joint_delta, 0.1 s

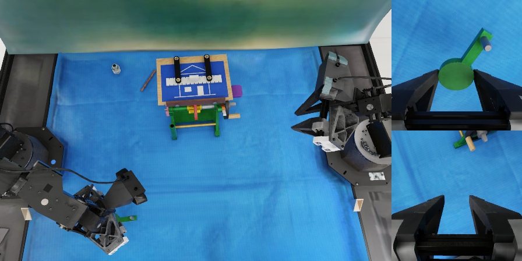R joints 8 -46 49 -18 56 34, 20 -231 226, 20 54 -82, 94 -35 0, 31. L joints -32 -1 37 0 50 -69, -167 209 64, -2 -4 -100, -81 -59 4, 43. Camera -207 3 771, 36 -1 -93, -3 -100 0

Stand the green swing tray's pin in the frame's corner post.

R500500500500500500501 L538488526520404495488
